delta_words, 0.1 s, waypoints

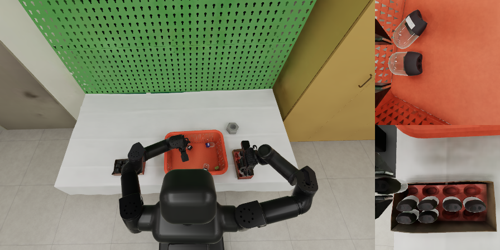R 338 1245 424, 0 100 1, 100 0 3, 24. L -87 1332 643, -9 93 36, -97 1 -26, 52. Camera 1403, -2 85 53, 100 2 0

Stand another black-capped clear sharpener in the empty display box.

R right 2 down 9 away 2 tipaway 0 close 24 L left 1 down 10 away 4 tipaway 0 open 2
